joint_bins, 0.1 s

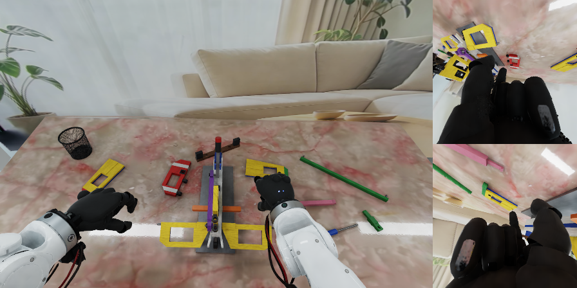R joints -98 -69 69 -102 -94 10 12, 455 -158 84, 27 34 -90, -96 19 -22, 36, tips -5 -132 192, 6 -171 188, -26 -133 97, -14 -131 88, 7 -125 77. L joints 54 -6 -8 -127 7 19 22, 348 187 165, 4 -51 -86, 99 11 -3, 25, tips -42 133 192, -34 152 184, -41 124 94, -31 126 85, -12 122 85. Camera 96 -12 689, 68 -1 -73, 0 -100 1

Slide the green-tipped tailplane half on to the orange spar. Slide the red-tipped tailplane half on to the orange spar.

140 124 129 146 131 126 122 113 128 128 128 128 128 128 128 128 128 128 128 128 128 128 128 132 131 130 133 108 122 146 89 128 128 128 128 129 128 128 128 128 128 128 128 128 128 128
